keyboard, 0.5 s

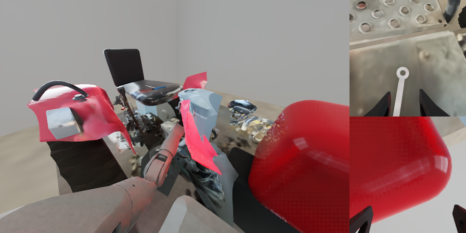R 400 202 76, 44 59 68, -60 -37 71, 89. L 171 701 720, 60 74 31, 54 -10 -83, 32. Base. Head 33 35. Camera 799, 0 57 82, 100 1 0

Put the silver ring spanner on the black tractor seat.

L> d5 f10 s3 i2 e2 j4 z2
